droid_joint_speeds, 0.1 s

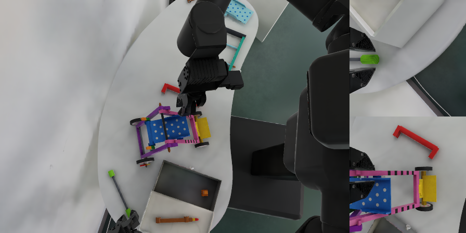R joints -86 -43 85 -119 19 -36 82, 348 -41 237, 18 11 -98, -40 92 3, 19. L joints 75 131 36 -85 -102 -27 21, 464 351 31, 13 -20 -97, 77 64 -3, 30. Camera 329 160 963, 5 -23 -97, -98 -21 0

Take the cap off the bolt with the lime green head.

[0.00, 0.00, 0.00, 0.00, 0.00, 0.00, 0.00, 0.82, 0.11, 0.05, 0.02, 0.08, 0.02, 0.05, -0.02, 0.73]
